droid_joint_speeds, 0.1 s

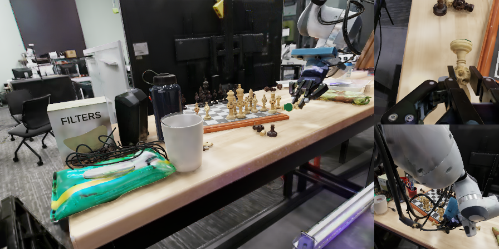R joints -25 -1 -15 -138 32 103 31, 352 -122 62, -2 70 -71, 100 3 0, 25. Camera -68 576 266, 82 -47 -32, -52 -85 -8

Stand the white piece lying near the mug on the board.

[0.00, 0.00, 0.00, 0.00, 0.00, 0.00, 0.00, 1.00]
